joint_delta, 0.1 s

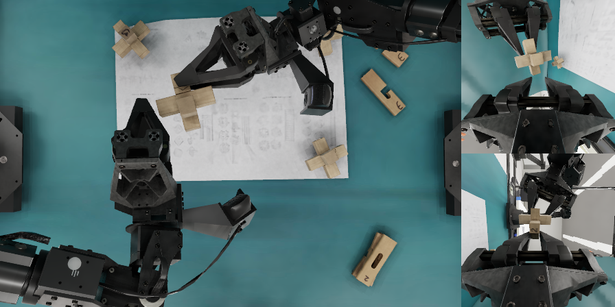R joints -31 22 17 -70 -68 -43, 96 60 232, -50 86 0, 1 1 100, 18. L joints -20 13 10 56 101 -24, 50 111 233, 90 9 -43, -43 10 -89, 31. Camera -4 6 698, 2 0 -100, 1 -100 0

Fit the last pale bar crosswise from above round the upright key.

R500500500500500500482 L586345532306370613505
